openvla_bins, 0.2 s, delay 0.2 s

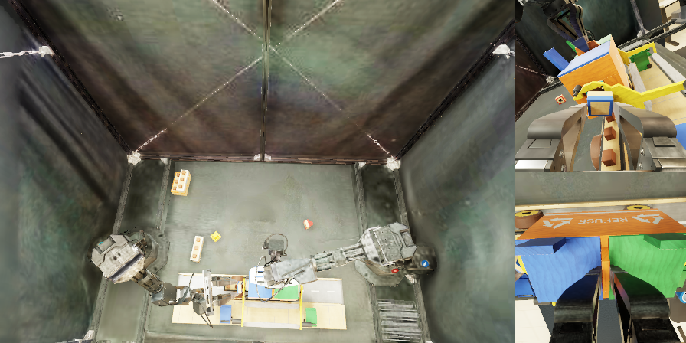R 54 368 1010, 1 43 90, 100 3 -2, 7. L -77 407 1058, 99 -6 12, 6 100 2, 30. Camera 1240, 0 -44 -90

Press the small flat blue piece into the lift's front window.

128 128 128 128 128 128 0 128 126 130 128 126 127 0
